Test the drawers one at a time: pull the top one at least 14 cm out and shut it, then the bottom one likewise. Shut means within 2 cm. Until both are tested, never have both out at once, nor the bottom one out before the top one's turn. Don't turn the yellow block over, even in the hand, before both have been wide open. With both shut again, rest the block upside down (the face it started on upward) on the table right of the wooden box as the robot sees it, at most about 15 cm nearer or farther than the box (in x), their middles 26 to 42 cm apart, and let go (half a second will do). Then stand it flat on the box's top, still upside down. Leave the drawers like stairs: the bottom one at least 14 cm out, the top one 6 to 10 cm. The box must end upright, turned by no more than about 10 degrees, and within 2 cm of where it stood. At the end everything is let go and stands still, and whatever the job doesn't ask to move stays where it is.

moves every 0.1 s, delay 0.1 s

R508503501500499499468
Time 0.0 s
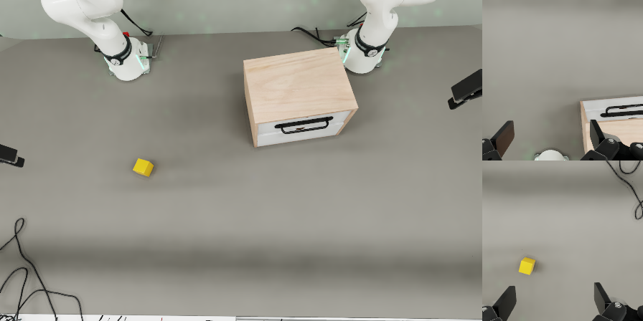C569 R358632295502600503400502495089e358574412 L609614323502600508400503492088e616566433

R516505503500498497468
R539512506501495493469
R559518510501493489485
R578523513501491486500
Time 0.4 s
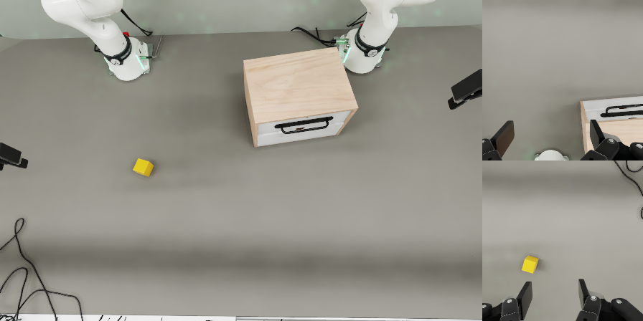C569 R363634296505600504400505493057e359574412 L609614323502600508400503492088e616566433

R588526516501489484500
R593526520500489483500
R593525522500488482500
R591524523500489482500
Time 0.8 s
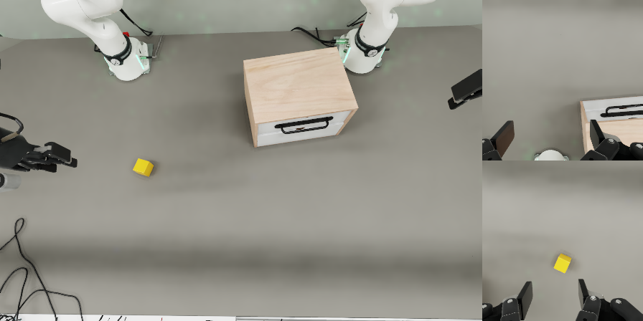C569 R389643299518598508404520483057e362574412 L609614323502600508400503492088e616566433

R590523524501489482500
R589523523501489482500
R590524521501489482500
R590526518501489482500
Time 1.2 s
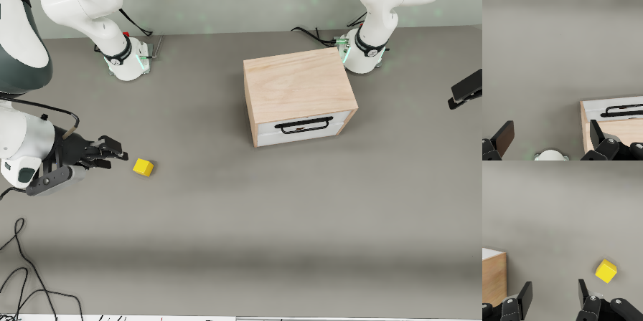C569 R416651306534593514411536472057e365575413 L609614323502600508400503492088e616566433

R591528515501489483500
R591529514501489483500
R592528513501489483500
R592528512501490482500
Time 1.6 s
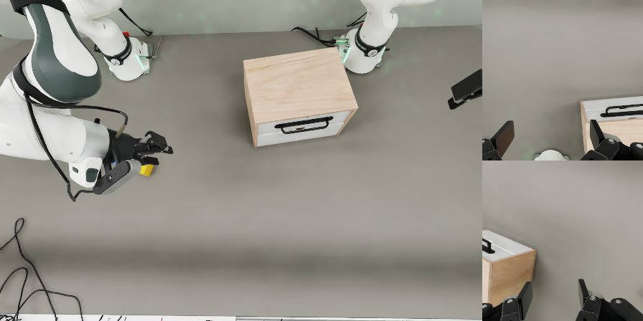C569 R444659313547586521422551463057e370577409 L609614323502600508400503492088e616566433

R593526511501490482500
R593524509501489482500
R595523507501489482500
R596523505501489482500
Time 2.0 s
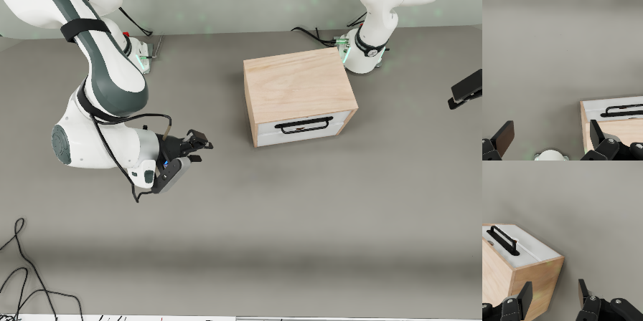C569 R470669320558577529437564456057e377584403 L609614323502600508400503492088e616566433

R597524504502490481500
R598524504502490481500
R599524504502490481500
R597524504501490481500
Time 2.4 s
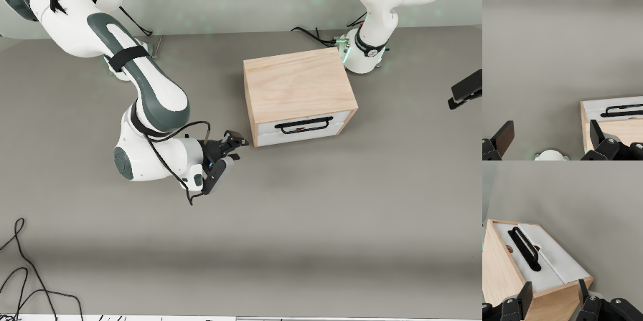C569 R496677326565566538453574451057e386596394 L609614323502600508400503492088e616566433

R595523504501491482500
R584522506501493484500
R574521508501495487500
R558518510501497490500
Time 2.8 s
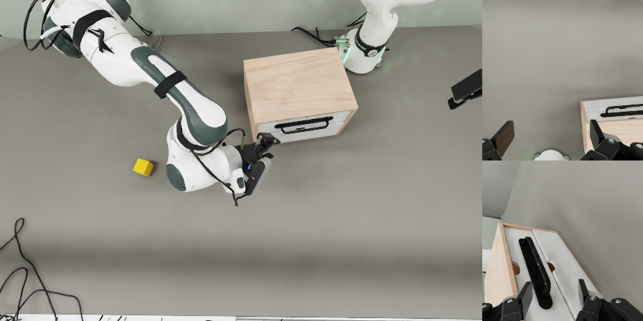C569 R521687331569556545469580449057e397615387 L609614323502600508400503492088e616566433

R546514511501499493500
R532507508501500495500
R524501504500501496500
R516495500500502496500
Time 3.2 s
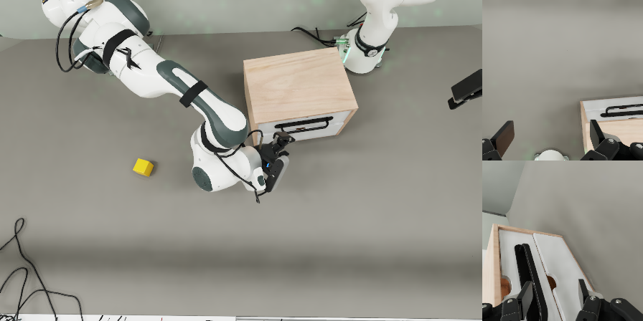C569 R533694336570553548474581448057e404627387 L609614323502600508400503492088e616566433

R512492497501502496500
R509492496501502497500
R508493496501502497500
R508493497501502497500
